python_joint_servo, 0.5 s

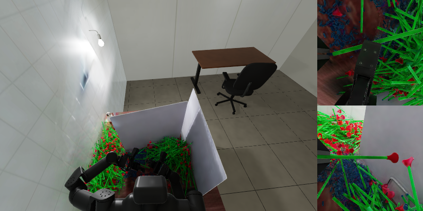R joints 7 -2 20 -124 -86 46 -49, 364 74 189, 53 66 -54, -4 -61 -79, 6. L joints -41 63 -53 -118 136 58 38, 288 102 188, -6 -61 -79, -32 -74 59, 3. Camera -60 -59 1338, 69 3 -73, 2 -100 -2
right.servo_j([0.121, -0.029, 0.342, -2.156, -1.505, 0.805, -0.856])
right.gripper.move(0.006)
left.servo_j([-0.716, 1.098, -0.927, -2.061, 2.381, 1.008, 0.666])
left.gripper.move(0.003)

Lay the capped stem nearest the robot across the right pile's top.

right.servo_j([0.121, -0.029, 0.341, -2.157, -1.506, 0.807, -0.856])
right.gripper.move(0.000)
left.servo_j([-0.701, 1.111, -0.968, -2.079, 2.615, 0.786, 0.853])
left.gripper.move(0.000)
